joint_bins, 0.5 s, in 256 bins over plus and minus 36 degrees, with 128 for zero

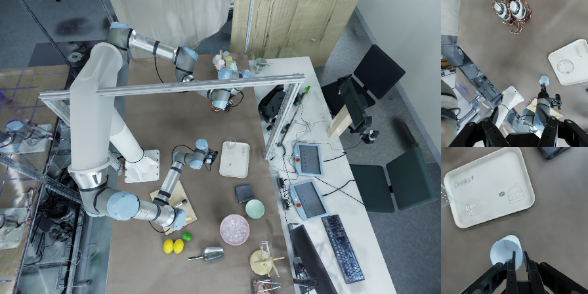R joints 33 -41 79 -82 112 97, 501 -28 82, 5 9 -100, -49 -87 -10, 22. L joints -68 -178 -51 -11 -140 -41, 598 155 510, -59 1 -80, 60 -65 -46, 88. Camera 528 -792 1770, 5 45 -89, 99 -10 0

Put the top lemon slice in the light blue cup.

132 129 140 115 132 125 208 128 128 128 128 128 128 254
